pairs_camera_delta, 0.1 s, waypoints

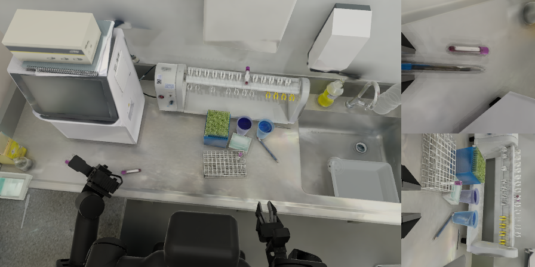R 236 269 1027, -8 -76 64, 100 -6 4, 29. L -437 163 1160, -48 -2 88, 53 -80 27, 26. Camera 1159, 1 -41 -91

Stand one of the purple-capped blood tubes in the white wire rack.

R: position x=+1 y=+0 z=+1 rotation rx=-0.6 ry=+0.1 rz=-0.1 grip=+1 | L: position x=+17 y=-10 z=-18 rotation rx=-1.5 ry=+4.4 rz=-8.3 grip=+5
